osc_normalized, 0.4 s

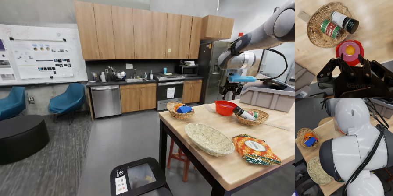R 520 -382 123, -3 1 -100, 53 85 -1, 62. Camera 63 500 414, 85 -42 -33, -45 -89 -1

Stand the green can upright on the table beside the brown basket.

[-0.235, -0.019, -0.052, 0.015, 0.304, 0.652, -0.56]
